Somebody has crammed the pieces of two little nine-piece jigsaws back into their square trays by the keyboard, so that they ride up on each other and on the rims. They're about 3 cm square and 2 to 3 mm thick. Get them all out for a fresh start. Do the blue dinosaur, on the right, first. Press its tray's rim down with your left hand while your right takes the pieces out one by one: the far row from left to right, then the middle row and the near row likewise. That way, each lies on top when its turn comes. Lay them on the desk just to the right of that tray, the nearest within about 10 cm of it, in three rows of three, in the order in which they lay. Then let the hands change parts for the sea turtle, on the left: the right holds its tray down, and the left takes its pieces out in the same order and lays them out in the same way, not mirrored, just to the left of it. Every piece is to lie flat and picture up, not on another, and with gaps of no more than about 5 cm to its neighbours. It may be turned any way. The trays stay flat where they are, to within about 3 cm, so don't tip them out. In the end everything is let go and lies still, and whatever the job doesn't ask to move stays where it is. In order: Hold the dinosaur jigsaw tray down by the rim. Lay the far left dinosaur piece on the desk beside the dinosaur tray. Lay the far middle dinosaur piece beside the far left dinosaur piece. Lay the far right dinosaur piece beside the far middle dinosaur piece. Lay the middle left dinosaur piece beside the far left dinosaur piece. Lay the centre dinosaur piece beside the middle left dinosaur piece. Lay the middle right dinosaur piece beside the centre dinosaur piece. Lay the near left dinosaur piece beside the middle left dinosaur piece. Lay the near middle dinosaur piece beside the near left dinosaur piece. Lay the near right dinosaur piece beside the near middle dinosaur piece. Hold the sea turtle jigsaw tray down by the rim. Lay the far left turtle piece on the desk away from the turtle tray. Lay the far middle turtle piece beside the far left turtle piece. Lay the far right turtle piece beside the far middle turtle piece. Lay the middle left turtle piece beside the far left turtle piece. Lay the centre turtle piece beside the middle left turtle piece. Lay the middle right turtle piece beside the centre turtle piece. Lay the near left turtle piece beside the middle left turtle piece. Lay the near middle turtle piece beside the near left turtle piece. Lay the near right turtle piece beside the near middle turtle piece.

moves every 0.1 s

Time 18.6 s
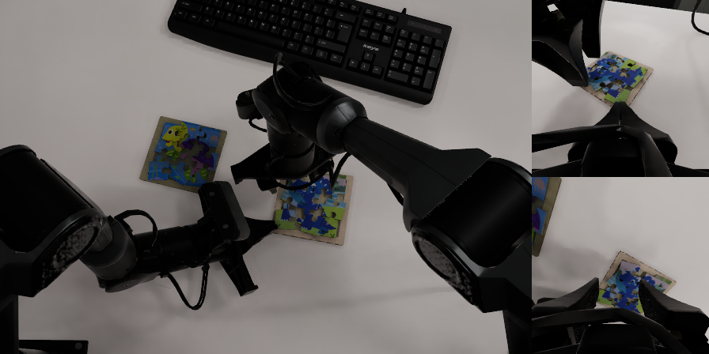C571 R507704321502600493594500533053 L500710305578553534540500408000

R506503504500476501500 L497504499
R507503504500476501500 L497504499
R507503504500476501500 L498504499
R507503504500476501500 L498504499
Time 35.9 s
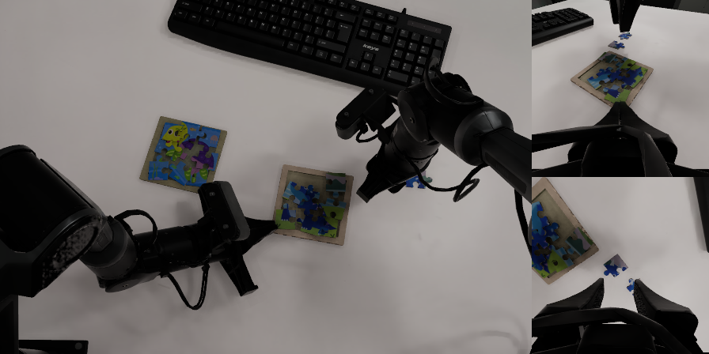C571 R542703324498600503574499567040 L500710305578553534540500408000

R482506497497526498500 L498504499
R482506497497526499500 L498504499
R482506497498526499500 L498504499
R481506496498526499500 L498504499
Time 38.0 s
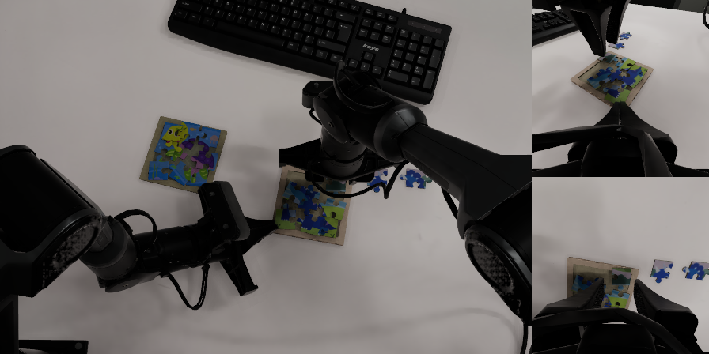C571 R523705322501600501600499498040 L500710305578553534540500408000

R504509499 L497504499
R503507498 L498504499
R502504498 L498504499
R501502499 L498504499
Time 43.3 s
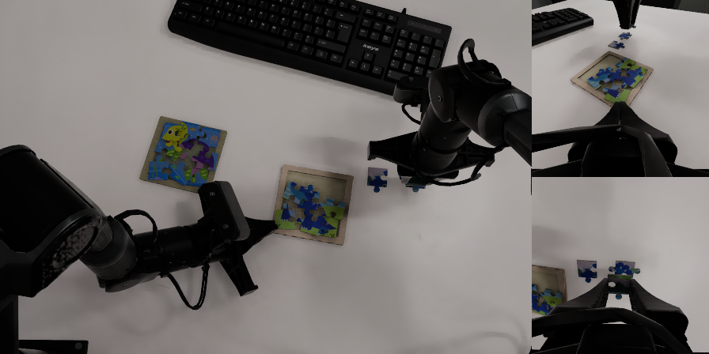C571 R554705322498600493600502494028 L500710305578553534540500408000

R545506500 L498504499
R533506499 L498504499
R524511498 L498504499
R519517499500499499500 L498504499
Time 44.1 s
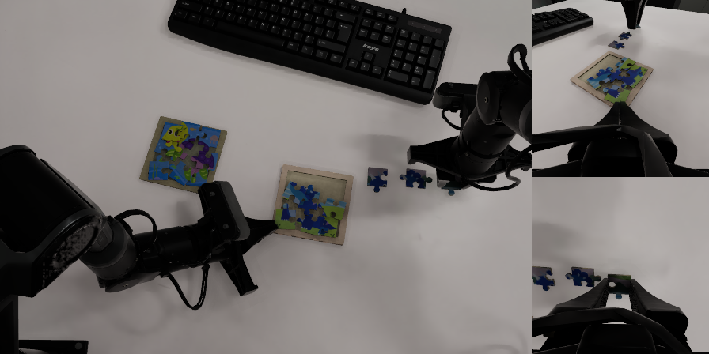C571 R566710323497600493600502494028 L500710305578553534540500408000

R502507497499499500514 L498504499
R498503498499500499511 L498504499
R498498498 L498504499
R500493498 L498504499
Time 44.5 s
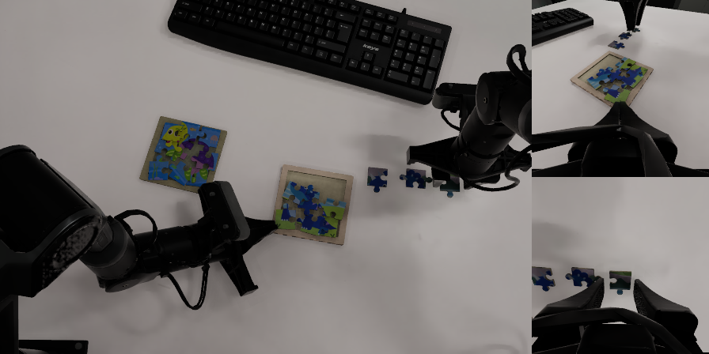C571 R566710322497600493600502494039 L500710305578553534540500408000

R493486499500495500500 L497504499
R485480498500490500500 L497504499
R473485497500483501500 L498504499
R466491495500478501500 L498504499
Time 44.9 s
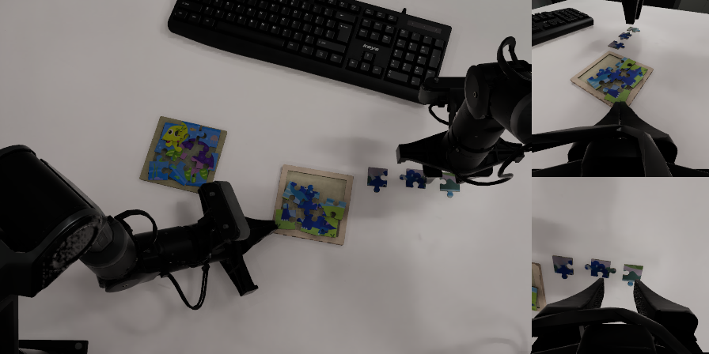C571 R560705322498600493600503505039 L500710305578553534540500408000

R463497494499475501500 L498504499
R461499494499475502500 L498504499
R461501494499476502500 L498504499
R461503494499476502500 L498504499
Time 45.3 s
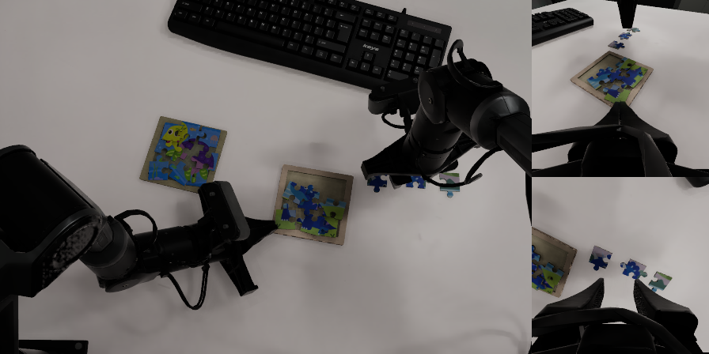C571 R547703322498600493595504532039 L500710305578553534540500408000

R461504493498476501500 L498504499
R460505492497476501500 L498504499
R460505492497476501500 L498504499
R461506492497476501500 L498504499
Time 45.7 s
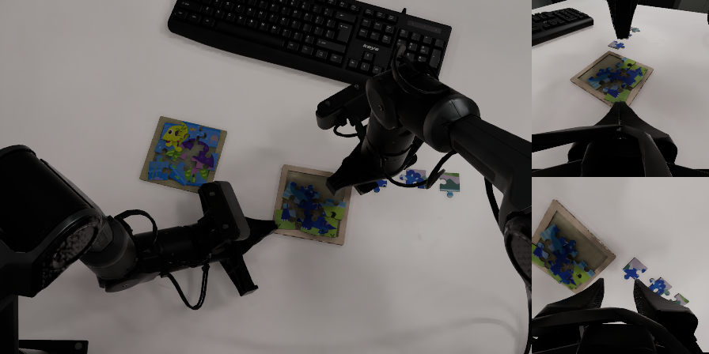C571 R534703320499600492582505557039 L500710305578553534540500408000

R461506492497476501500 L498504499
R461506492497476501500 L497504499
R463505492497477501500 L498504499
R468505492497480501500 L498504499
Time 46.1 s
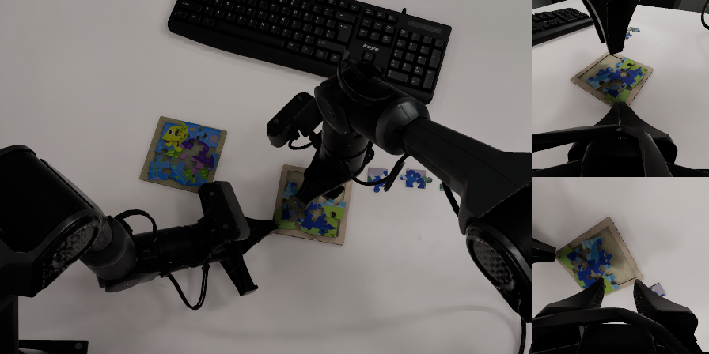C571 R521703319500600491565507576039 L500710305578553534540500408000

R474506493497484500500 L498504499
R479506494497487500500 L498504499
R483506495497489500500 L498504499
R487506496497491500500 L498504499
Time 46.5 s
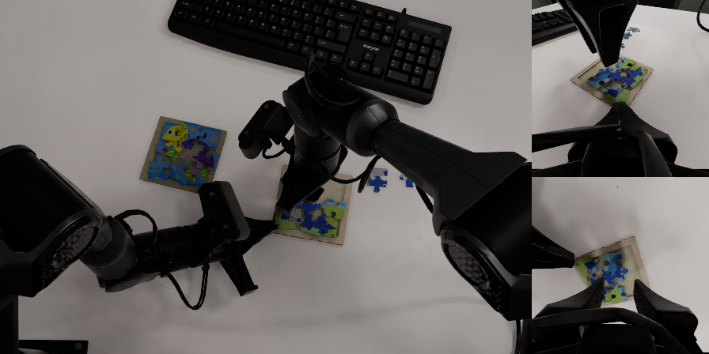C571 R513703319501600490553508585039 L500710305578553534540500408000

R489506496497492500500 L498504499
R492506496497494499500 L498504499
R496508496498495499500 L497504499
R499511497499496498500 L497504499
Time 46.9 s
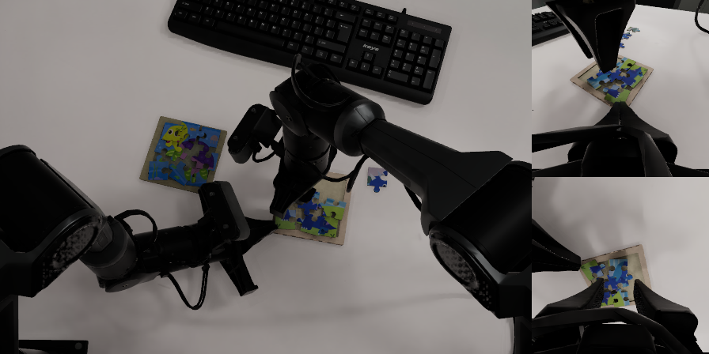C571 R511703318502599489548509587039 L500710305578553534540500408000

R501513498500497498500 L498504499
R502514499500497498500 L498504499
R502513500500497498500 L498504499
R503511499 L498504499
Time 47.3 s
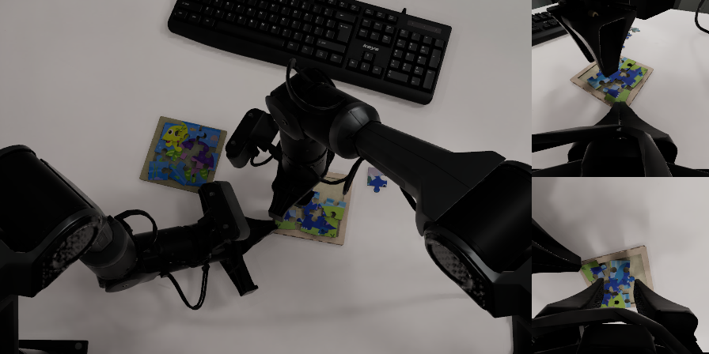C571 R510705317503599489547508588039 L500710305578553534540500408000

R503510499 L498504499
R503509499 L498504499
R503509499 L498504499
R503509499 L498503499
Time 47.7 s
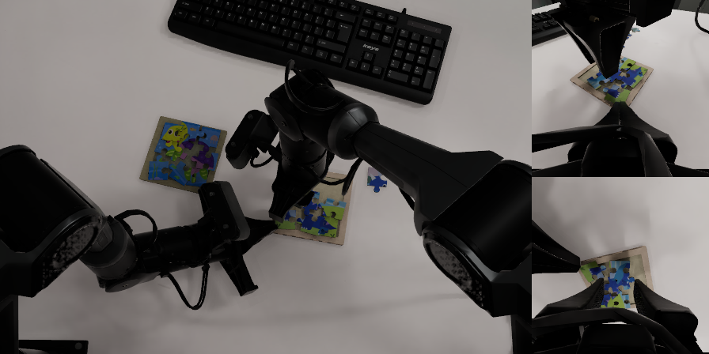C571 R511706317504599489546508588039 L500710305578553534540500408000

R503507499 L498503499
R502505499 L498504499
R501502500 L498504499
L498504499
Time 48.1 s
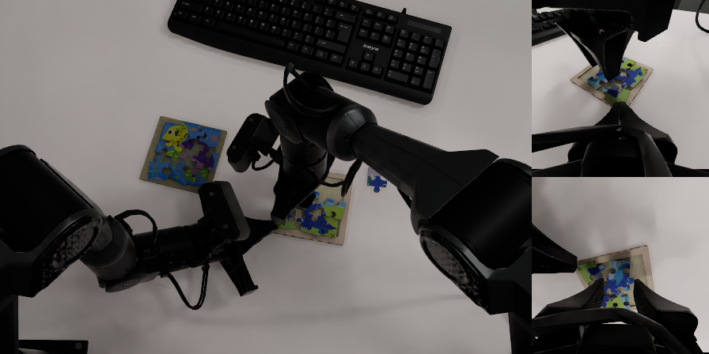C571 R511707317504599489545508589039 L500710305578553534540500408000

L498503499
L498503499
L498504499
R500505499 L498504499
R499510499500498500500 L498504499
R500511499 L498503499
R500510498 L498504499
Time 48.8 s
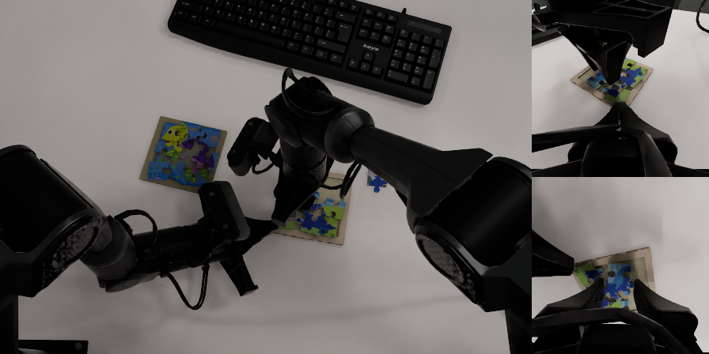C571 R511710317505599489544508589039 L500710305578553534540500408000

R500507498 L498504499
R500505498 L498504499
R500503499501500500495 L498503499
R500502499500500500495 L498503499
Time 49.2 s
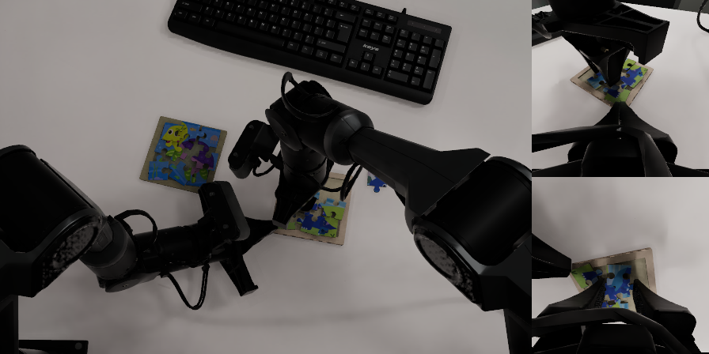C571 R511711317505599489543508590036 L500710305578553534540500408000

R500502498500501500495 L498504499
R500502498500501500495 L498504499
R500502498499501500495 L498503499
R500501497499501500495 L498504499
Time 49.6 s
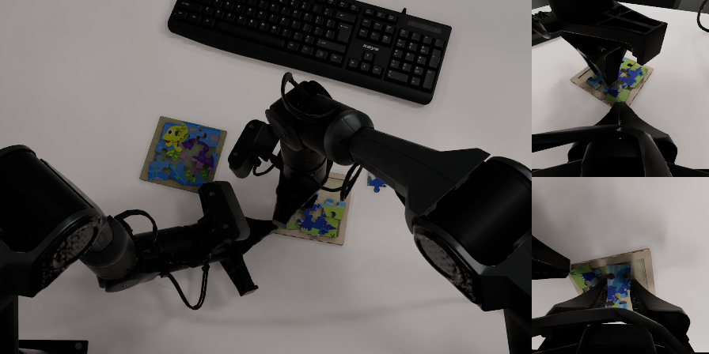C571 R511711317505599490543507590030 L500710305578553534540500408000

R500501497499500500495 L498504499
R501501498499500500495 L498503499
R501501498499500500495 L498503499
R500501498499500500495 L498504499
